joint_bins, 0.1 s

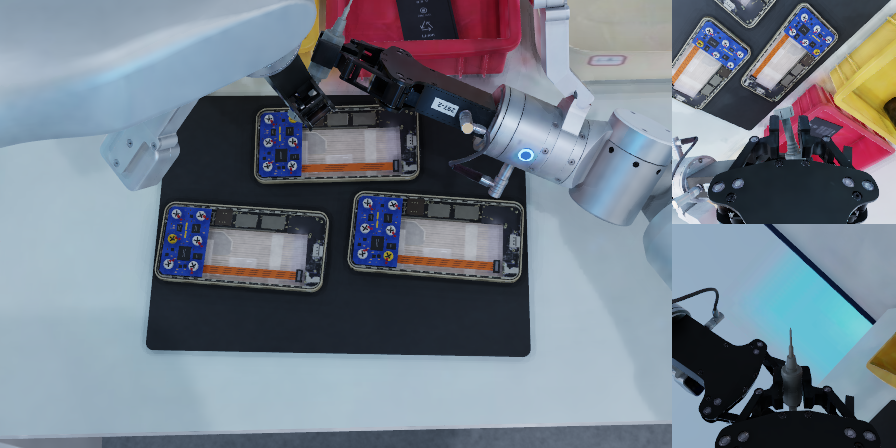R joints 41 18 -55 -57 87 11 53, 518 71 198, 27 91 30, 70 3 -71, 15. L joints -115 24 118 -83 69 -67 -2, 487 98 183, 16 -6 -99, 76 65 8, 16. Camera 154 -1 861, 32 9 -94, 4 -100 -8

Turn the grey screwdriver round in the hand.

128 128 128 128 128 128 128 0 127 128 128 128 128 127 128 122
